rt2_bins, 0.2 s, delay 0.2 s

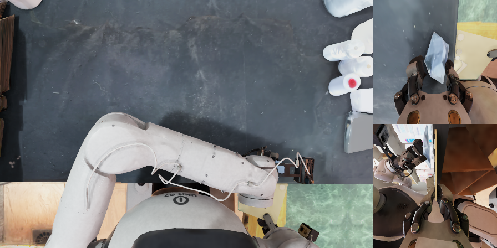R 3 -272 -1, 92 38 -5, -6 -1 -100, 3. L 168 -262 39, -2 -40 -92, -100 4 0, 50. Camera 303 3 860, -1 -2 -100, 1 -100 2

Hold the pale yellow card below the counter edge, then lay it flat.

0 128 128 128 128 128 128 255 170 157 128 127 126 169 178
